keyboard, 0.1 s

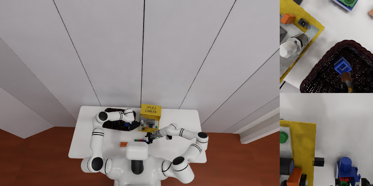R 74 1339 351, -50 87 0, 0 0 -100, 45. L -107 1305 508, -14 96 23, -85 1 -52, 13. Camera 1435, 1 85 52, 100 -1 0

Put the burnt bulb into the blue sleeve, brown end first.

L> d1 f2 x13
